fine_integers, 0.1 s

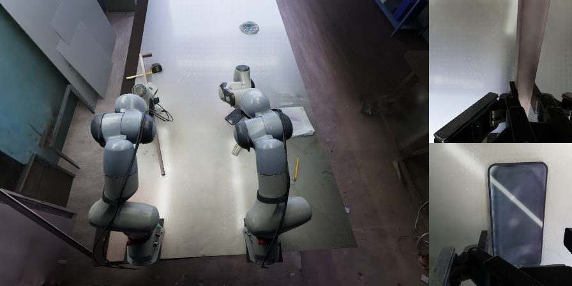R 721 -202 58, 0 -2 -100, 71 70 -2, 88. L 757 355 68, 48 11 -87, -22 97 0, 20. Camera -190 -29 1216, 50 -2 -87, -1 -100 2
72085,-20191,5814,12138,28931,-302,8800,75713,35504,6833,-2952,26179,773,1971

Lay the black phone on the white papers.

72410,-19703,4868,12138,28977,-28,8800,76110,35531,6705,-3086,26059,875,0
